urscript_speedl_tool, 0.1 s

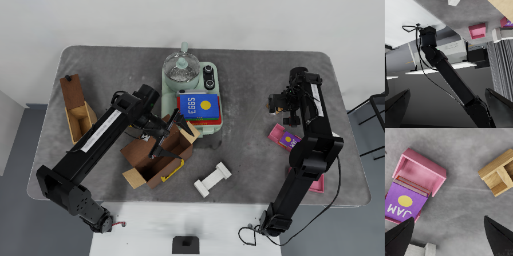R 423 826 411, 22 98 0, 8 -2 100, 71. L 3 680 226, 80 49 -35, 46 -12 88, 76. Camera 941, 4 92 39, 100 -4 0

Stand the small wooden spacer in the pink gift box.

speedl(in_tool([0.029, 0.134, 0.001, -0.23, -0.07, -1.11]), a=5) # right
rq_move(41) # right
speedl(in_tool([0.000, 0.000, 0.000, 0.00, 0.00, 0.00]), a=5) # left
rq_move(29) # left
